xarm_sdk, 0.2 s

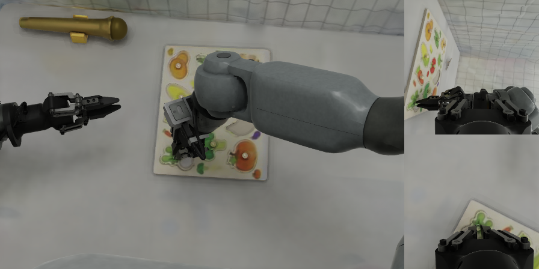R 395 51 22, -16 27 -95, 85 53 0, 11. L 435 163 178, 31 -95 -4, 14 0 99, 25. Camera 105 -37 1086, 31 4 -95, 12 -99 0
right.set_servo_cartesian([394.9, 50.8, 22.3, 179.7, -18.3, 122.3])
right.set_gripper_position(101)
left.set_servo_cartesian([435.0, 162.9, 178.4, 92.3, 7.7, 18.6])
left.set_gripper_position(240)

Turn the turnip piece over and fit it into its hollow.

right.set_servo_cartesian([395.1, 49.1, 21.5, 180.0, -17.9, 122.1])
right.set_gripper_position(226)
left.set_servo_cartesian([434.8, 162.9, 178.3, 92.3, 7.7, 18.6])
left.set_gripper_position(230)
